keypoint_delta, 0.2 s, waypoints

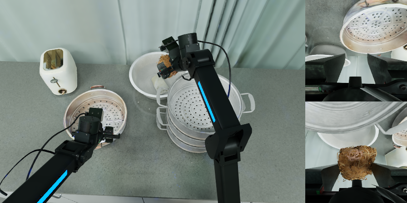R 61 635 574, -36 74 58, -83 3 -55, 66. L -204 748 345, 5 75 66, -100 -1 9, 44. Camera 949, -1 84 54, 100 1 0

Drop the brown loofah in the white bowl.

R479517518469489490532487537 L500500500504500500495500500
